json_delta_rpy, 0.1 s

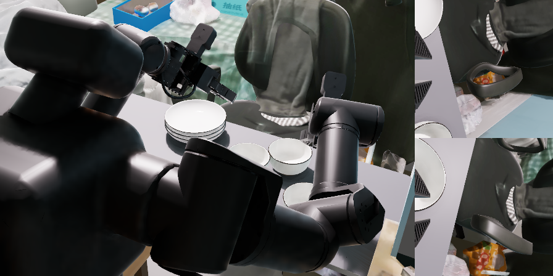R 712 -162 111, 64 33 -70, 35 -93 -12, 25. L 679 75 194, 70 -19 -69, -27 -96 -1, 25. Camera -361 -437 883, 71 39 -58, 48 -88 0

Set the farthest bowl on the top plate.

{"right": {"position": {"x": 0.6, "y": -0.1, "z": -8.0}, "rotation": {"roll": -0.1, "pitch": 0.1, "yaw": -0.1}, "grip": 0.24}, "left": {"grip": 0.24}}
